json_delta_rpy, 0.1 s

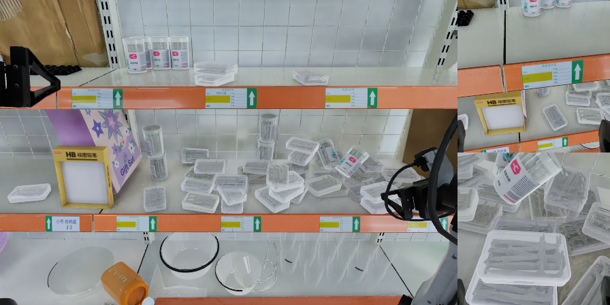R 303 -438 66, 86 28 -42, 34 -94 8, 97. L 174 263 350, 93 -16 -33, -17 -99 0, 98. Camera -215 -20 438, 89 -2 -46, -2 -100 0

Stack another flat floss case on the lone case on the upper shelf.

{"right": {"rotation": {"roll": -0.1, "pitch": 0.1, "yaw": -0.1}, "grip": 1.00}, "left": {"grip": 1.00}}
